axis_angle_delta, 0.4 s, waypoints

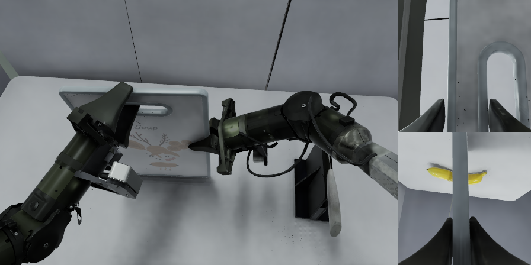R 349 50 200, 7 81 -58, -99 0 -13, 11. L 315 146 353, 89 -41 20, 20 -3 -98, 38. Camera 18 8 710, 57 6 -82, 10 -99 0

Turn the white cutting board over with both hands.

right position: 0.3 -0.1 0.6; rotation: 0.42 -0.59 -0.69 1.6; gripper: 0.0
left position: -0.4 -0.6 0.3; rotation: 0.41 -0.66 -0.63 1.6; gripper: 5.6
